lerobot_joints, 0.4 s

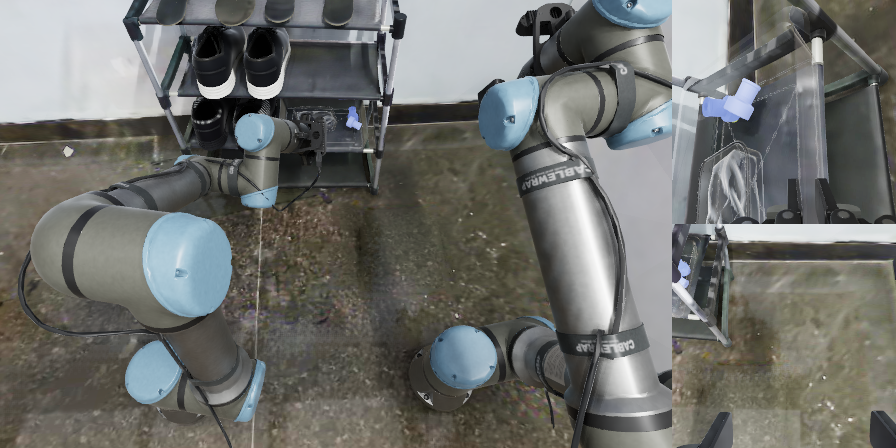R joints -81 -61 -95 -87 87 6, 381 -395 506, 47 1 -88, 3 -100 1, 88. L joints -102 -99 -117 -10 73 83, 577 -33 243, 57 -44 -69, -76 4 -65, 14. Camera -183 -45 993, 55 -2 -84, -4 -100 0
{"right_j1.pos": -81.4, "right_j2.pos": -61.0, "right_j3.pos": -95.1, "right_j4.pos": -87.5, "right_j5.pos": 87.3, "right_j6.pos": 5.8, "right_grip.pos": 100, "left_j1.pos": -101.5, "left_j2.pos": -99.4, "left_j3.pos": -116.8, "left_j4.pos": -10.1, "left_j5.pos": 72.9, "left_j6.pos": 82.9, "left_grip.pos": 16}

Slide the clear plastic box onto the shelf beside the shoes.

{"right_j1.pos": -81.4, "right_j2.pos": -61.0, "right_j3.pos": -95.1, "right_j4.pos": -87.5, "right_j5.pos": 87.3, "right_j6.pos": 5.8, "right_grip.pos": 100, "left_j1.pos": -101.2, "left_j2.pos": -101.7, "left_j3.pos": -114.6, "left_j4.pos": -10.1, "left_j5.pos": 72.6, "left_j6.pos": 83.2, "left_grip.pos": 0}
